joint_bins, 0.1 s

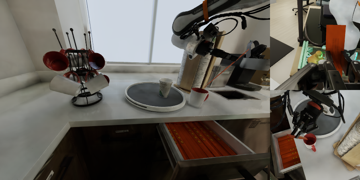R joints -28 27 23 -82 -21 37 -13, 366 -136 305, -95 -5 -31, -7 100 5, 20. Camera 271 494 326, 74 -53 -41, -57 -82 3

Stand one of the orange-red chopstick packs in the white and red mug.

129 127 126 127 128 129 127 0
